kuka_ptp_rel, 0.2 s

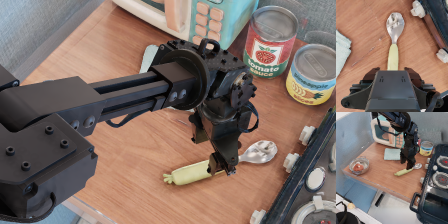R joints -9 19 17 0 52 24, 325 -49 54, 1 1 -100, -56 -83 -1, 40. Camera 44 -174 610, 45 30 -84, 56 -83 0

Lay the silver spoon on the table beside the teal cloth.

PTP_REL {A1 0.05, A2 1.62, A3 1.06, A4 -0.23, A5 -2.38, A6 2.17}
GRIP(39.2)
